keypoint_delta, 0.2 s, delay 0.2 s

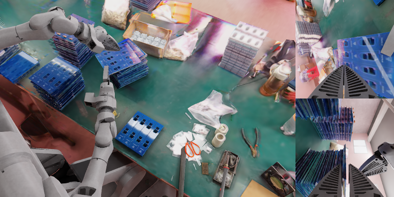R -203 896 818, -8 0 100, -1 -100 0, 19. L -149 836 908, 59 74 33, -68 67 -29, 0. Camera 1089, 0 81 58, 100 0 0

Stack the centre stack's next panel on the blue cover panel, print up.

R503500500492481499492520499 L500500500500500501500500501
